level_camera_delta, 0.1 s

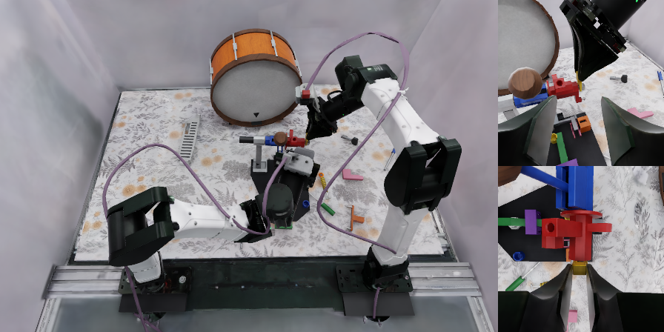R 160 659 500, -71 70 1, 4 2 100, 14. L 119 605 390, 35 -9 93, 94 0 -35, 49. Camera 853, -2 86 51, 100 2 0

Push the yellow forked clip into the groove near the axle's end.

R504508499497502498497 L500500500500500500501
